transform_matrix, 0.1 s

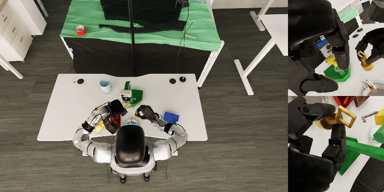R 298 -20 137, -1 92 -40, 100 1 -1, 14, tips 4 73 129, 3 95 124, -44 44 62. L 247 85 239, 20 5 -98, -30 95 -1, 22, tips 17 -66 129, 16 -93 132, -33 -36 59. Camera -162 -46 1157, 50 -2 -86, -5 -100 0
right matrix: 0.007 1.000 -0.011 0.298 0.397 0.007 0.918 -0.020 0.918 -0.011 -0.397 0.137; gripper: 0.014; thumb: 0.004 0.073 0.129; index: 0.003 0.095 0.124; middle: -0.044 0.044 0.062
left matrix: -0.934 -0.300 0.195 0.247 -0.295 0.954 0.052 0.085 -0.202 -0.009 -0.979 0.239; gripper: 0.022; thumb: 0.017 -0.066 0.129; index: 0.016 -0.093 0.132; middle: -0.033 -0.036 0.059

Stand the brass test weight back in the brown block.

right matrix: -0.056 0.989 -0.137 0.267 0.363 0.148 0.920 -0.024 0.930 0.002 -0.367 0.163; gripper: 0.000
left matrix: -0.934 -0.296 0.201 0.247 -0.291 0.955 0.058 0.048 -0.209 -0.005 -0.978 0.241; gripper: 0.030; thumb: 0.017 -0.067 0.129; index: 0.016 -0.092 0.131
